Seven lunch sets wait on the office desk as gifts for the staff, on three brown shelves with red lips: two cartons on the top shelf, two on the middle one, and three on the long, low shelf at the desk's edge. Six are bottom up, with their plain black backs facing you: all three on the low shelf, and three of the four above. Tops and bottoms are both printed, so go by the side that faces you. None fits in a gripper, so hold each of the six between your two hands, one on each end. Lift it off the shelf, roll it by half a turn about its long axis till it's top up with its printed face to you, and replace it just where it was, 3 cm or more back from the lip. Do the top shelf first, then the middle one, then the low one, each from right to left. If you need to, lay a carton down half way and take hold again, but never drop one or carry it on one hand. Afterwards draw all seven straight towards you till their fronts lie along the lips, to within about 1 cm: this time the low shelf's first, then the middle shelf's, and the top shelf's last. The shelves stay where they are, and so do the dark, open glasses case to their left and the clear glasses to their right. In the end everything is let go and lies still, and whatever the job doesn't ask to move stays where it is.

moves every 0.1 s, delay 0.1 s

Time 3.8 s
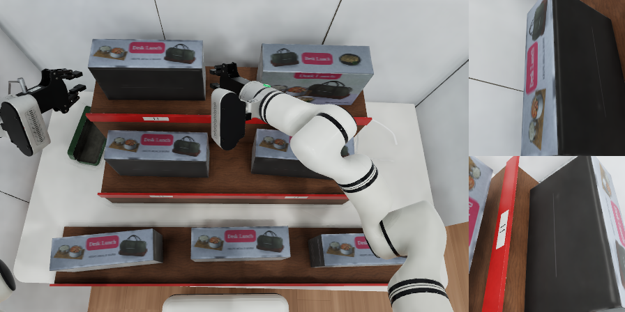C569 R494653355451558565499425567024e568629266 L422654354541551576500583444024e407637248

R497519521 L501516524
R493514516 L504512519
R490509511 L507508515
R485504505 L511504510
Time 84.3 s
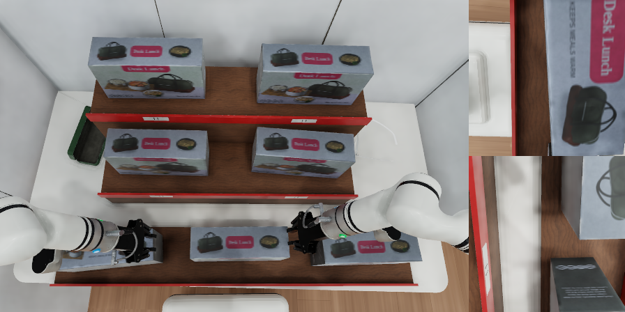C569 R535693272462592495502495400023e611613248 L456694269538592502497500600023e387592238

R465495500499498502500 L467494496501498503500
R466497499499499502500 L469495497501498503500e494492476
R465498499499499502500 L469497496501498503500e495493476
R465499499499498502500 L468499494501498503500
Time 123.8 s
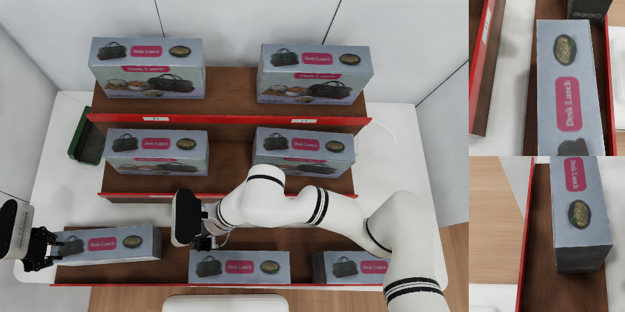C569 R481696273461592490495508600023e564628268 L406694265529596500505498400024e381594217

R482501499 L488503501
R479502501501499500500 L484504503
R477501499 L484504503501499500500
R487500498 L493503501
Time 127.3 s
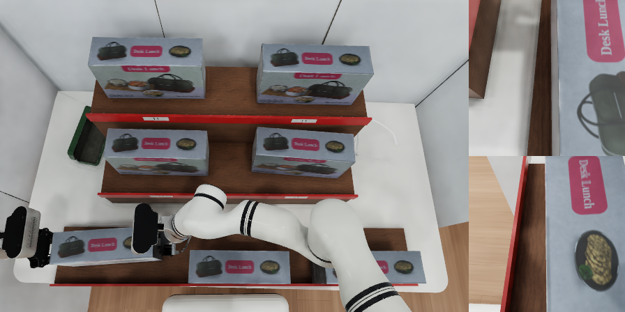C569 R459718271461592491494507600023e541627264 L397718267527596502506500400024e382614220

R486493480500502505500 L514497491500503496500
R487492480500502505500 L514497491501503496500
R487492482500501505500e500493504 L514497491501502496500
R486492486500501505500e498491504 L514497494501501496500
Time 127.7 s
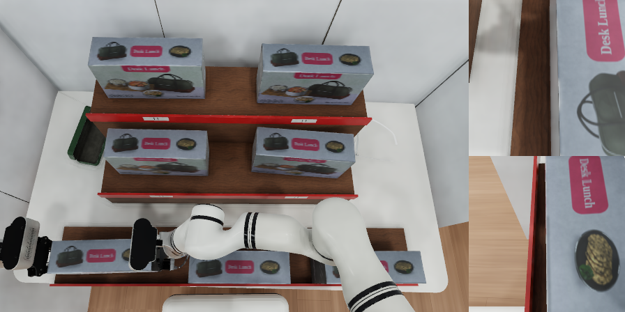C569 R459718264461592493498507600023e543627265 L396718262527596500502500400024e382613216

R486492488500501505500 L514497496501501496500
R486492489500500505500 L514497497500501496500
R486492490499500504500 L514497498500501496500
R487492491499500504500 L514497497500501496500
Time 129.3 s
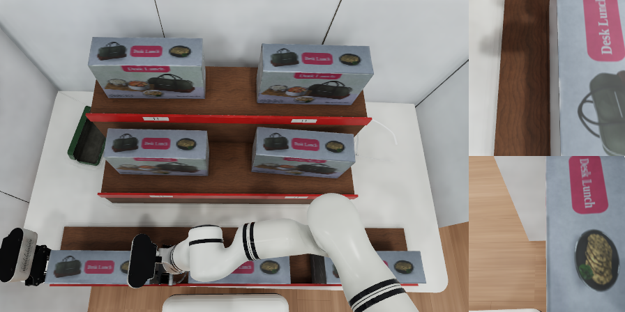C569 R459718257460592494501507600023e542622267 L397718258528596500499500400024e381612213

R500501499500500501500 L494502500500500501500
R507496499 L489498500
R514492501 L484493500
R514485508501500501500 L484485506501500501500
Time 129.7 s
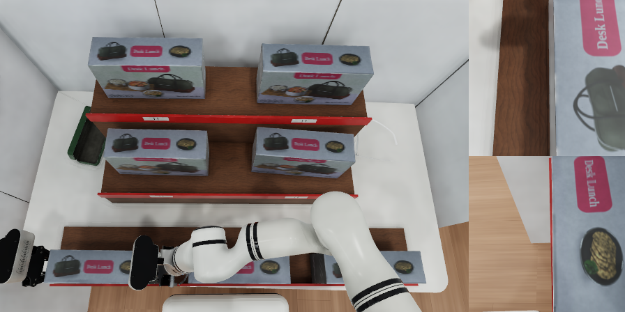C569 R461716256459591493500507600023e545621268 L393717257528596499498500400024e381610213

R511479512502500503500 L488478511503501503500
R510473514502500504500 L492474515504502504500
R512471516503500503500 L493473515504501503500
R516472517503500503500 L497474517504501502500
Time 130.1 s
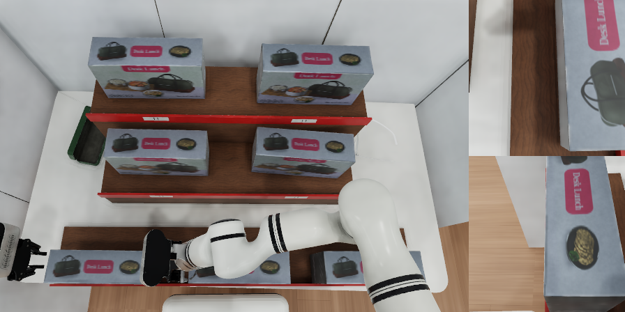C569 R465708260456589495499505600023e553616271 L390709262524597503496504400024e381606213

R519474517503500503500 L501475516504501501500
R522476518503501502500 L507476517504501500500e500493497
R523477518503500502500 L511478517504501500500e500495498
R526480518503500501500 L517482515504501499500
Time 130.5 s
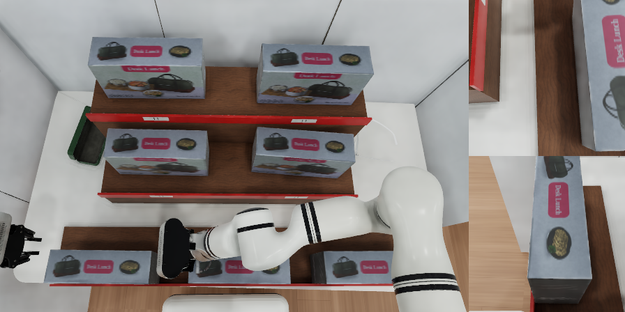C569 R475696266452588499497500600023e565608273 L393698270524597509495510401024e380601213

R527482518504501501500 L520483515504501498500
R529485516504500501500 L524485517504501498500
R530488516504500501500 L527486517504501498500
R529490516503501501500 L529488517504501497500
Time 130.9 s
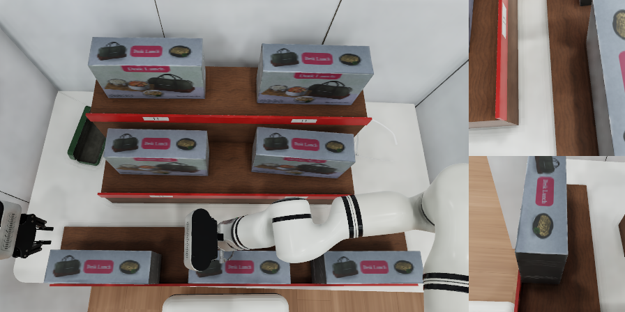C569 R485690271451587502497495600023e577603272 L402693274527595512494514401024e380599214

R528491516503501500500 L529490516504501497500
R529492515503501500500 L531491516504501498500
R529493514504501501500 L532492515504501498500
R529495514503502500500 L531493514504501498500e500510506
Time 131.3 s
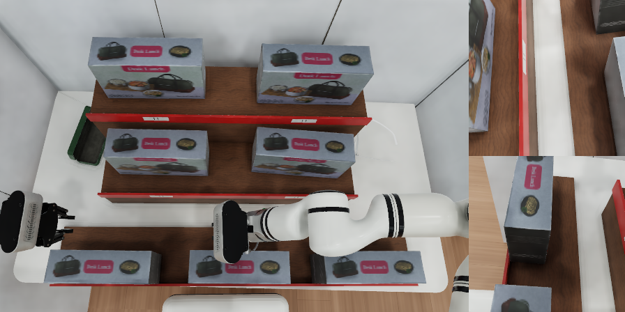C569 R499686276451587507497490599023e590598267 L417688281532593517494520402024e381600216

R528495514503501500500 L531494513503501498500e500513508
R527495513504501501500 L533494513503502497500
R529496513504501501500 L533493514503502497500
R529496513504501500500 L533494514503501498500
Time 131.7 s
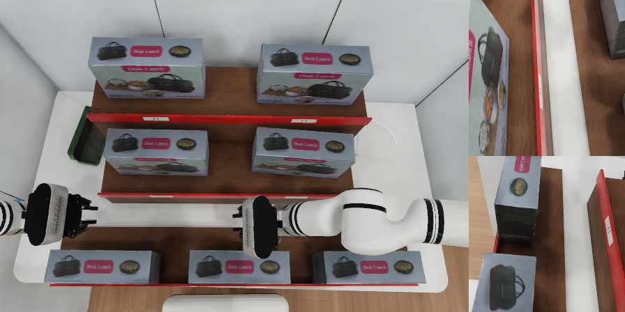C569 R509685280450586511497485599023e599596261 L428686285535592520494523403024e381603219

R529495514503502500500 L533494514504501498500
R528495513503501501500e523498479 L533494514504502498500
R529496514503502501500e523500478 L533494514503501498500
R530498513503503500500 L534494514503501497500e505513518
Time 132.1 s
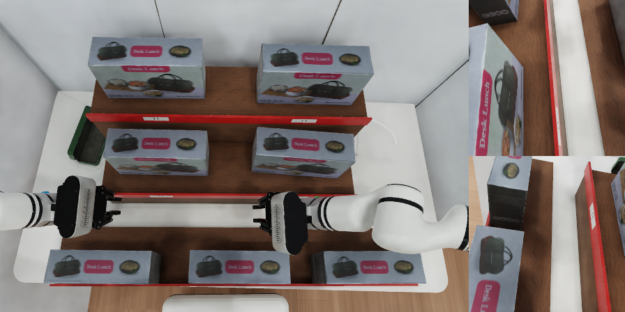C569 R520683285450585516496480598023e608593253 L442684290538590523494527404024e382605226

R530497513504502501500 L534494513504502498500e506514518
R529496513504502501500 L533494513503502498500
R530497514503503501500 L533493514503502498500
R529496514504502501500 L533494514503501498500
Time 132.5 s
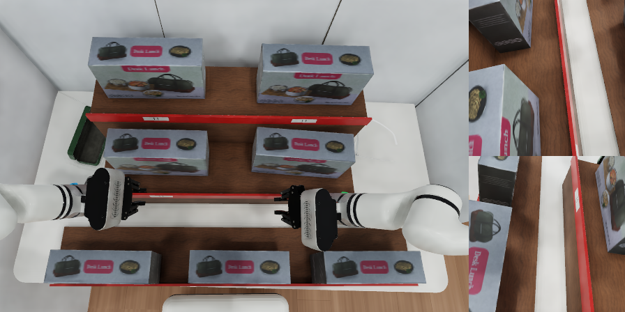C569 R532681289449584521497474596023e615592243 L455682295541588526494531405024e386609234

R531497513503503501500 L534494513504502498500
R530497513504503501500 L534494513504502498500
R530498513504503501500 L534493513503501498500
R530497512504502501500e511510478 L535493514503501498500
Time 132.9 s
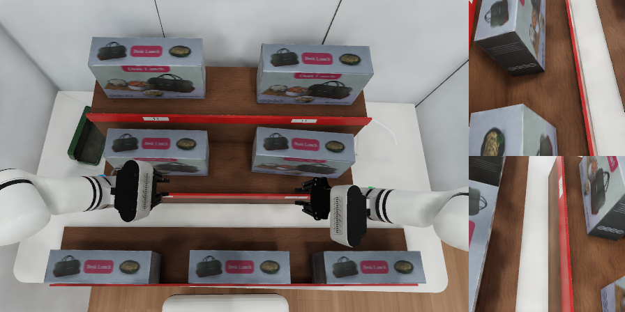C569 R544680294449581528499467594023e620592234 L469680299543585529494535406024e391612243

R531497512503503501500e510511479 L534494514504502499500e519511524
R530499510503502501500 L533495513503502499500e520511523
R529499510503502502500 L534495513503501498500
R528498511503503502500 L533494513503501498500
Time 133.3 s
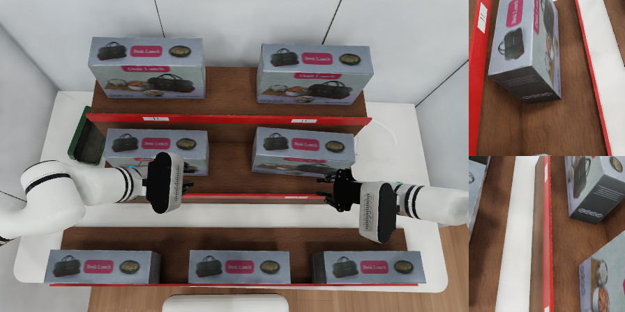C569 R556678299448579534500460592023e623595226 L483678305546583532494539408024e399615253

R528498511504503502500 L533494513503502499500
R528497511504502502500 L533495514503501499500
R529498510503502501500 L534495513503501499500
R516499506 L520497507
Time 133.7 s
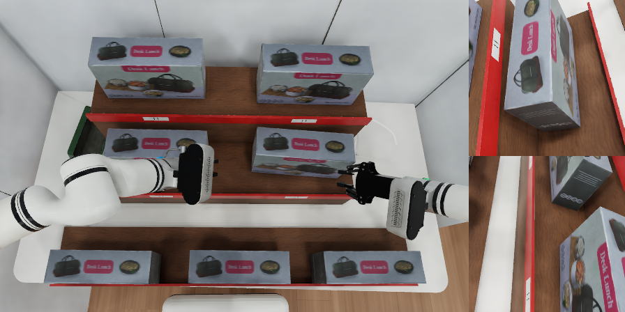C569 R568676304448575540503454589023e625599220 L496676310547581535493542410024e408617260

R514499505502501501500e501513493 L517497506502501499500
R516497507503501502500e501515492 L519497509
R519500506502502501500 L522496508502500499500
R509500502 L513497505
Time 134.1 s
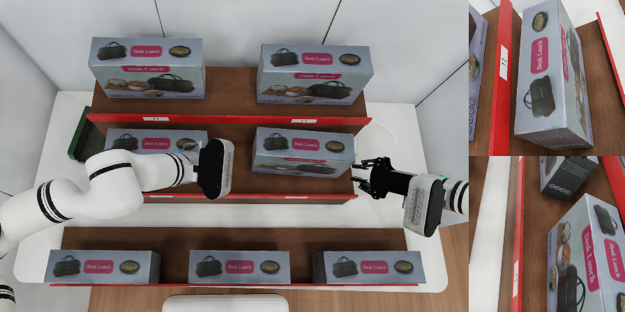C569 R575675307448573544504451587023e625603218 L504675313548580536493545411024e414617265

R508499503501501501500 L510498504
R509499504502500501500 L510498505501500499500
R509500504 L510498504
R506499502501501501500 L508498503
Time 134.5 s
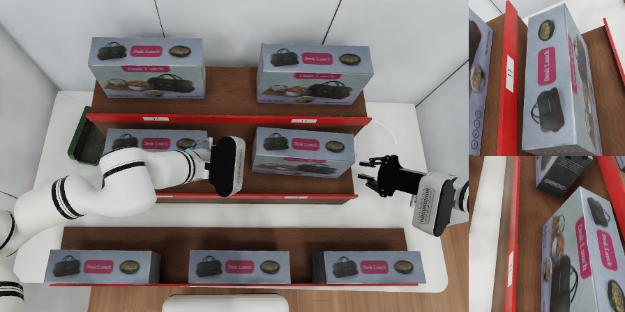C569 R579675308448572546505449586023e625604217 L508674315549579537493546411024e418617267

R505499502 L508498503
R506500502 L507499503
R506499503501500500500 L506499503501500499500
R505498503 L506498502
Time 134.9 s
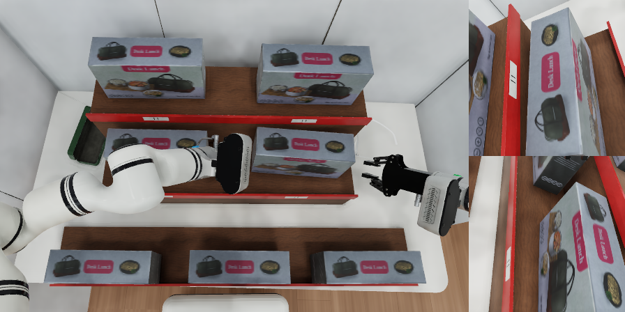C569 R582675309448571547506448585023e625605217 L511674316549579538493546412024e421617268

R504499502 L506499502
R502500501 L504499501
hold
hold
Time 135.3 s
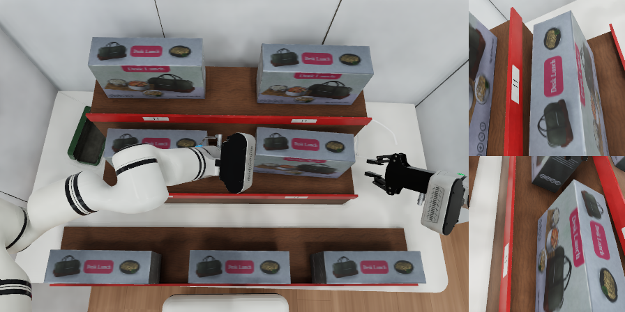C569 R583674309448571547506448585023e625606217 L513674316549578538494547412024e422618268

hold
R500504503 L501504503
R500508506 L501508505
R500517510 L500517509
R500523514501500500500 L500524512
R499526515 L500528513
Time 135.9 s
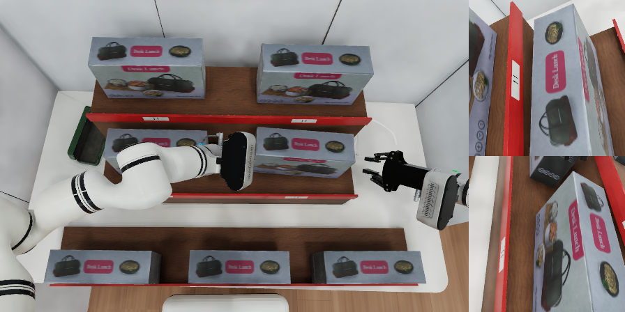C569 R584679313448571548506447585023e624609220 L513678319550578538493547412024e423620268

R498527516 L501527514
R498526516 L501527514
R497525515 L501526513
R494520512 L504521509
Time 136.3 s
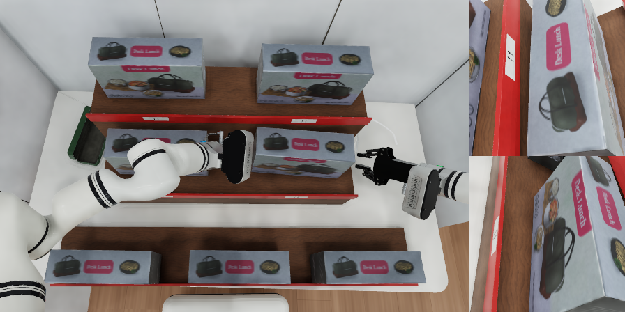C569 R585691320448570549506446584023e620618228 L514691326549578538493547412024e427626267

R491515508 L508515506
R488509505 L512508503
R487505503e496508502 L515504501
R483499500500498502500e497508501 L518497498500502498500
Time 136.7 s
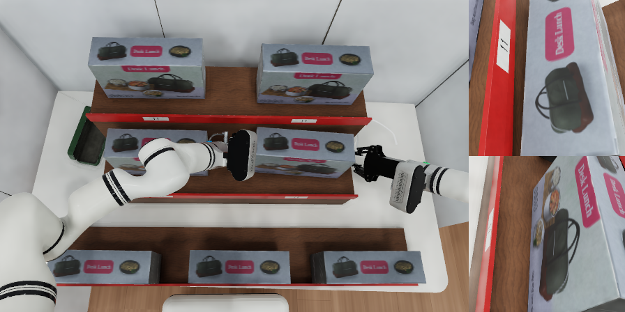C569 R580695323448571548506447584023e618622231 L518696328549578538494547412024e431628267

R480496498500497504500 L520492494500503496500
R482496493500497504500 L518492488500502495500
R484496489500496503500 L516492484500501495500
R485496484499495503500 L516492479501501496500
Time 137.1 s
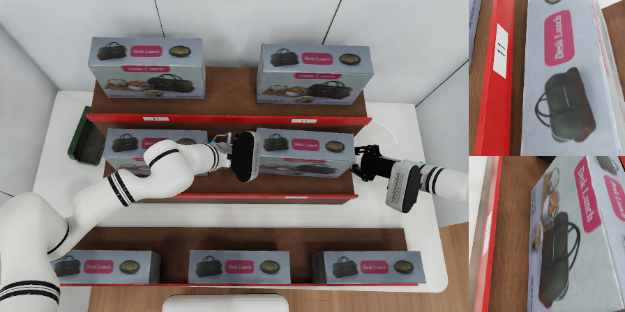C569 R580695322448570549506446584023e618623230 L518696326549578538494547412024e431629267

R485495481499495503500 L516492476501500497500
R484495480499495504500 L515492476500501497500
R484495482499495504500 L515492478500501496500
R484495485500495503500 L515493481501501496500
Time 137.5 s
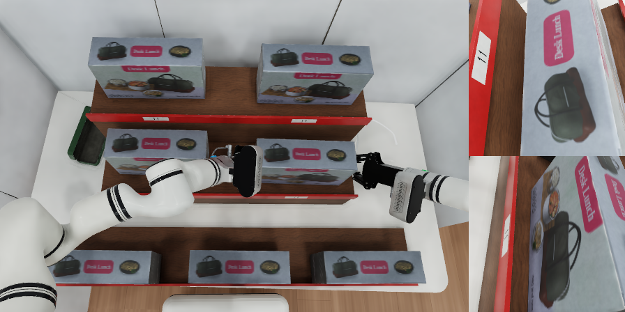C569 R580696317446570547503447584023e619623226 L518696318548578540497547412024e429631265

R485495487500496503500 L515493484501502496500
R485495489499496504500 L516493485500502496500
R485495490499496503500 L516493486500502496500
R485495490499497503500 L516493487500502496500
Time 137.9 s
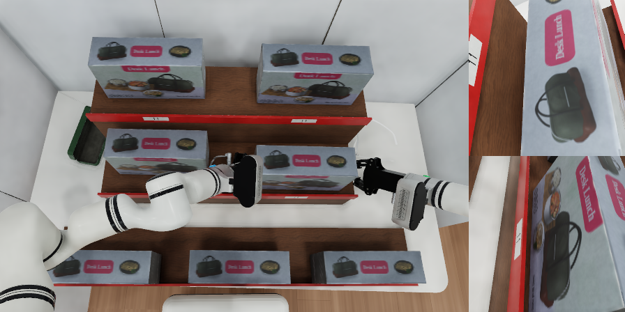C569 R580695314446570546502447584023e620623224 L518696315547578541498548412024e428632264

R485495491500497503500 L516493487500502496500
R485495492500496503500 L516492486500502496500
R485495491500496503500 L516493486500502496500
R485495492499497504500 L516493490500502496500
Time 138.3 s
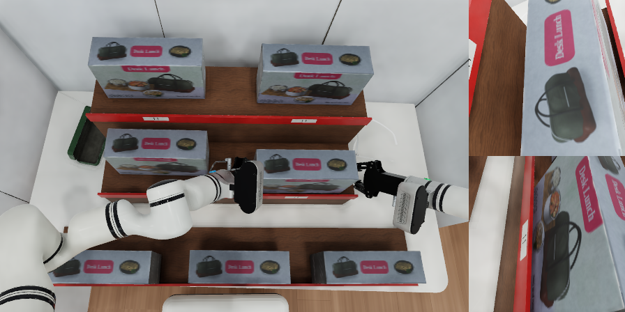C569 R580695312445571545501446584023e620622223 L518696312547578542499548412024e428634263

R485495494499497504500 L515493492500503496500
R485495495500497504500 L515493493500503496500
R485495496500497503500 L515493493500502496500
R484495496499497503500 L515493493500502496500
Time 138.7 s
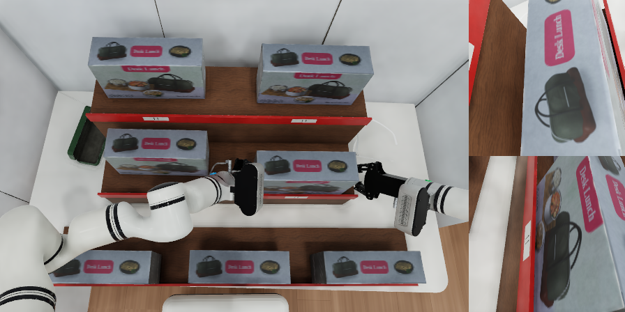C569 R580695311445570545501446584023e620622222 L518696312547578542499548412024e428634263

R484495496499497503500 L515493493500503496500
R485495496500497503500 L515493493500503496500
R485495496500497503500 L515493494500503496500
R485495496500497503500 L515493494499503496500
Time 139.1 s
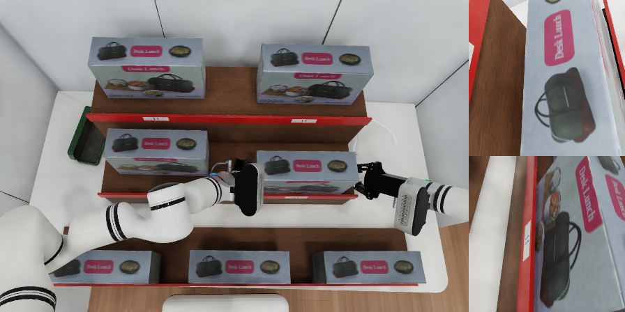C569 R580695311445570545501447585023e620622222 L518696312546578542499548412024e428634263

R493499497500499502500 L506498496499501498500
R502503499500500500500 L497502499499499500500
R509499498 L491498497
R515495496 L484494496
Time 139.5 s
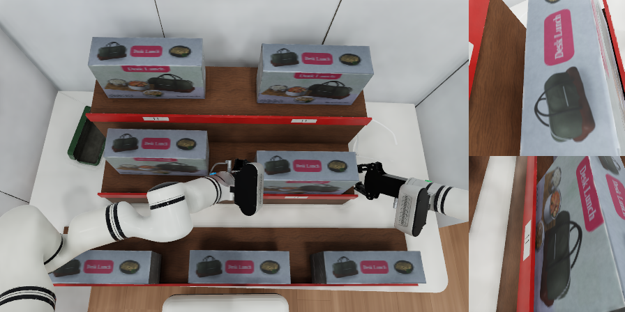C569 R581696311445570545501446584023e620622222 L517696311547578541499547412024e426634262

R516486494499501499500 L477492495501501499500
R512480489498502498500 L474491493
R508474486498502497500 L471490491501500499500
R508473485498502496500 L468489491501501499500
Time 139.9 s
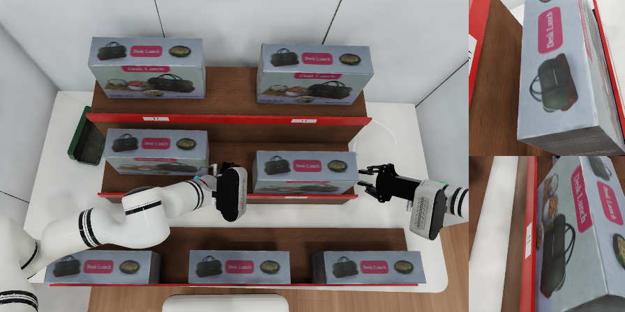C569 R585689307446572544501448586023e622617219 L509692308549577541498548412024e417632259

R503473486499501497500e507479483 L465489492
R499475486499501497500e505482485 L465489493501500499500
R490481486498500498500 L465490495
R484483490498500498500 L463492497e469477479
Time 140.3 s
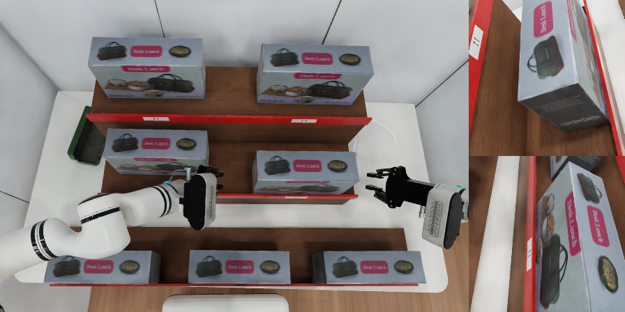C569 R583677301449574543502451587023e625607213 L494687305551576541497549413024e402626251

R477486494 L464492499501499499500e472476478
R472488497499499498500 L464493500
R469492499 L466495500501499500500
R468492502 L468494502502499499500
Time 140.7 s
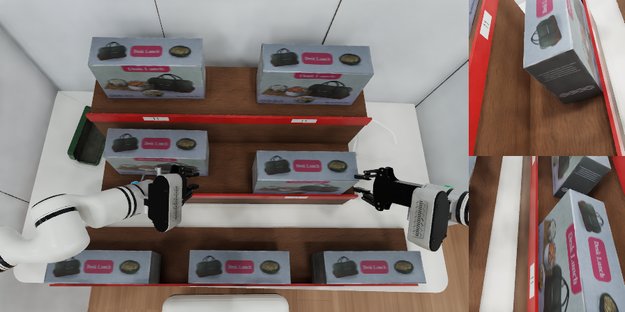C569 R573672300450576541502453588023e625602214 L482685305551575542497550414024e393619244

R467495502500499499500e498500515 L470495501
R466496503e497503519 L470495502
R465497504500498499500 L471495502501499500500
R465497505 L471495503
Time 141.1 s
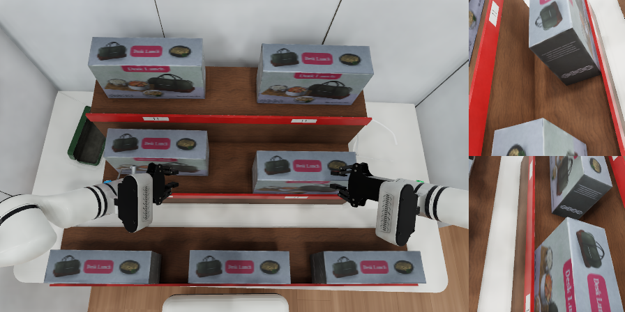C569 R557671301450577540502455589023e624600222 L469682305552574543497553415024e386611235

R464497506 L472495502501498499500
R464498505500499499500 L473494502
R464498506 L473496501501499499500
R464498507e486510531 L473496501
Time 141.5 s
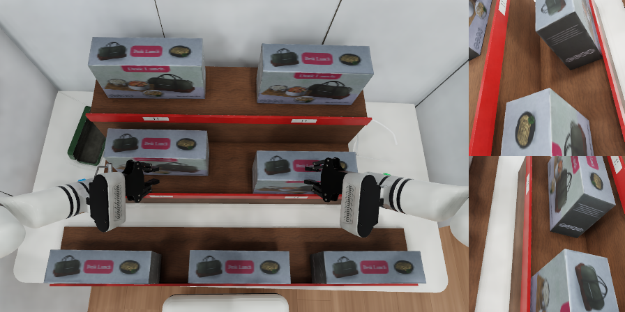C569 R545670304451578539502456590023e622600232 L460680306553572545497554416024e383608228

R464500506e483512531 L473497500
R463501505499499499500 L474496501501498500500
R463500505 L474496501
R463500507 L474497501500499499500
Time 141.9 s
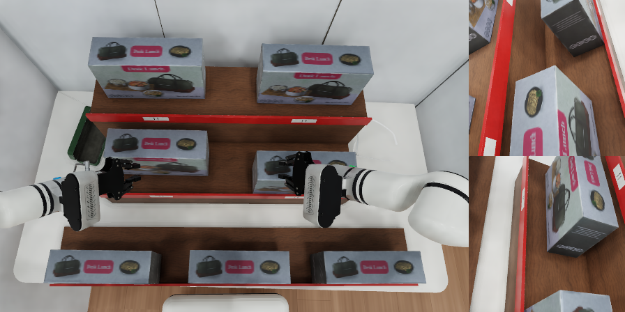C569 R528670307452579539502457590023e614604246 L448678307552571547498556417024e382609222

R464502506 L475496502501499499500e500510489
R464501506500499499500 L477497501
R464501506 L477498501
R464502506499499499500 L476497502501500499500
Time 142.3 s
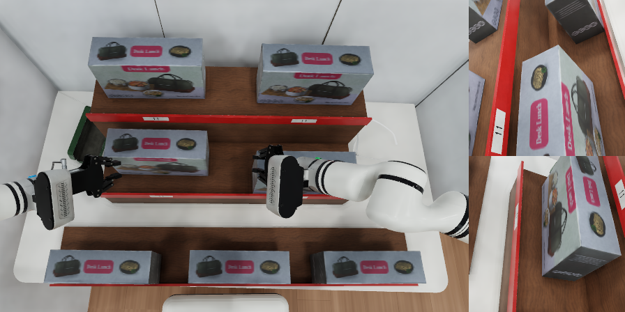C569 R516671311452579538502457590023e605606256 L439677309553570548498557418024e382611218

R478502502 L487498501
R480501501 L489499501
R480503503 L487498502
R478501503 L485498503
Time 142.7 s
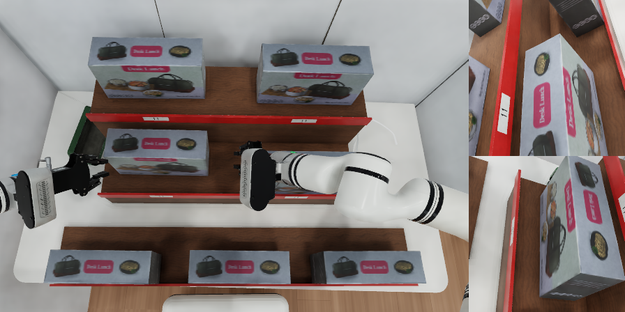C569 R506671313453580537501458591023e596607263 L432677310553570548498558418024e382612217

R488501502 L493498501
R490502501 L494498501e501506498
R490502502499500499500 L493498501501500499500e501507499
R489501501 L493499501
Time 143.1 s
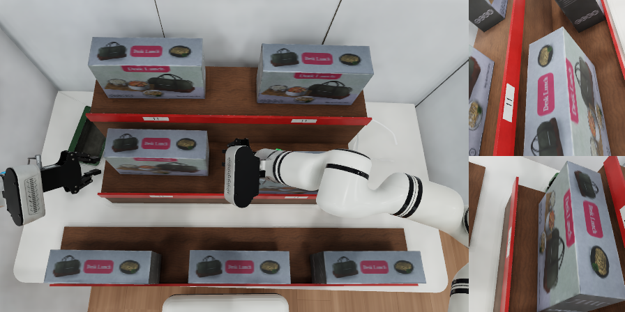C569 R500672314453580537501458591023e591607266 L428676311553569549499558419024e382613218

R491501501 L494499500
R493502501 L495499501
R494501501 L496499501
R494501501 L497498501
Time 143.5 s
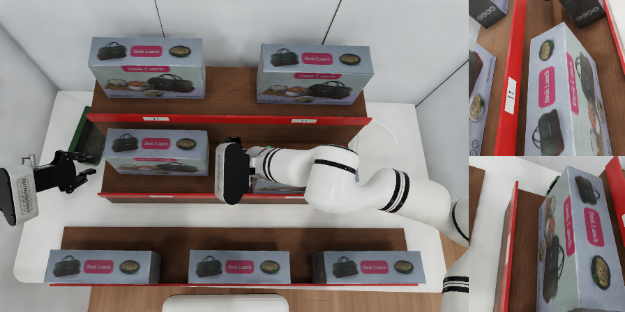C569 R497672315453580537501459591023e587607268 L426676311553569549499558419024e382614218

R495502501 L496498501
R496502501 L497499501
R497501501 L499499501
hold
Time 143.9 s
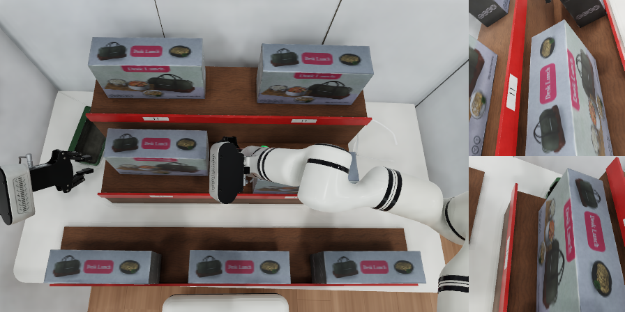C569 R495672315453580536500459591023e585608269 L424676311553569549499558419024e382614218

hold
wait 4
R500505502 L499504503
R500509504 L499508506
R500518507 L500516510
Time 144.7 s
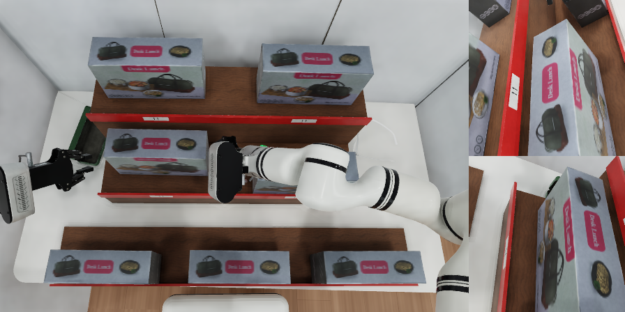C569 R495674316453580537500459591023e584609269 L424677313554569549500559419024e383616220

R500524510 L501522515
R500528511 L501525517
R499528511 L501525518
R499528510 L501525518
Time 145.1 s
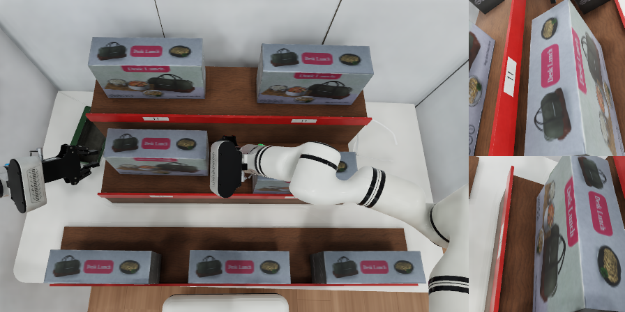C569 R495683321453580537500458591023e583614269 L424685318553569549499559419024e386621226

R498527510 L502524517
R495521508 L506519513
R492516505 L509514509e510513510
R488509502 L511508506e506510504
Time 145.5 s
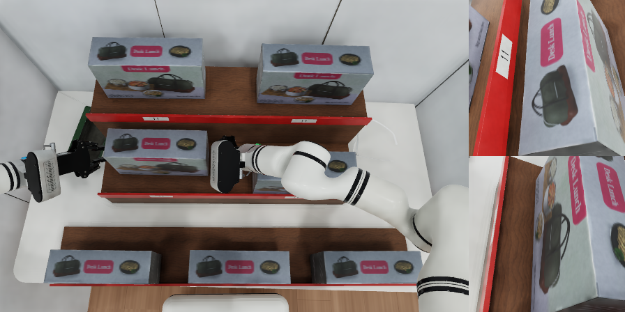C569 R494694325453580537500459591023e579620268 L426694325554569549499559419024e390626233

R485504500 L513505503
R481497496500499502500 L516499501501501499500
R480493493500498504500 L519496498501503497500
R482492488500498504500 L517496493500503497500
